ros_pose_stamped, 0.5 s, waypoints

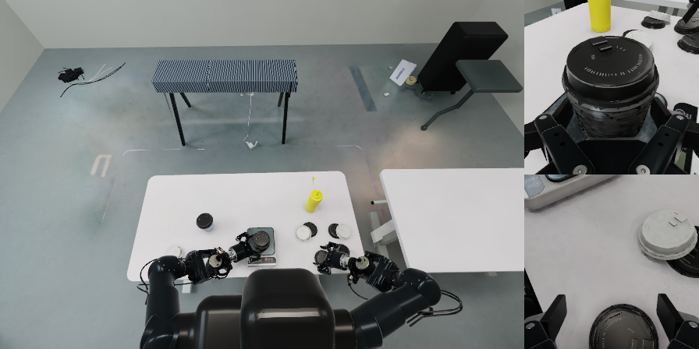R 276 -279 60, 32 54 -78, 86 -50 0, 86. L 342 0 66, 45 -78 -44, -87 -50 0, 87. Camera 56 4 1252, 49 -1 -87, -2 -100 1
right_pose: {position: {x: 0.2764, y: -0.2790, z: 0.0597}, orientation: {x: -0.818, y: -0.470, z: -0.289, w: 0.165}}
right_gripper: {position: 0.0863}
left_pose: {position: {x: 0.3417, y: 0.0005, z: 0.0658}, orientation: {x: 0.735, y: -0.425, z: 0.458, w: 0.264}}
left_gripper: {position: 0.0869}

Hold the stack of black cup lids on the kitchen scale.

right_pose: {position: {x: 0.2737, y: -0.3101, z: 0.0500}, orientation: {x: -0.821, y: -0.477, z: -0.272, w: 0.154}}
right_gripper: {position: 0.0874}
left_pose: {position: {x: 0.3456, y: -0.0065, z: 0.0649}, orientation: {x: 0.735, y: -0.424, z: 0.458, w: 0.264}}
left_gripper: {position: 0.0815}
